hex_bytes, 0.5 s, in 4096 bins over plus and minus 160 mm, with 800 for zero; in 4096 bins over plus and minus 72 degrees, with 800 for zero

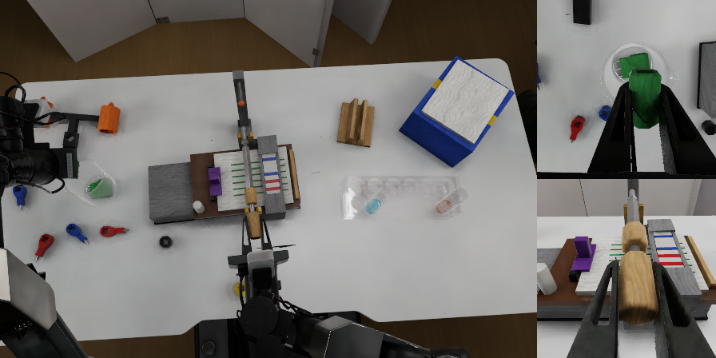R -27 757 154, -12 1 99, 99 5 12, 22. L -372 718 256, 2 92 38, 100 -3 3, 22. Camera 895, 0 95 30, 100 0 0

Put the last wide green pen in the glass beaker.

7078178247E880F7F1FFF6E87F2A8B800813802FEF
